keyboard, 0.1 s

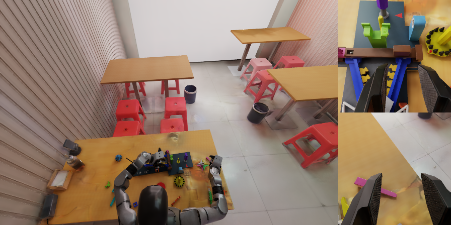R 305 1020 443, 37 52 77, 90 1 -44, 42. L -63 966 408, 71 70 8, 14 -3 -99, 32. Camera 1085, -2 74 67, 100 3 0

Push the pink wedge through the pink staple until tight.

R> a11 f2 w3 k1 e3 j2 L> x1
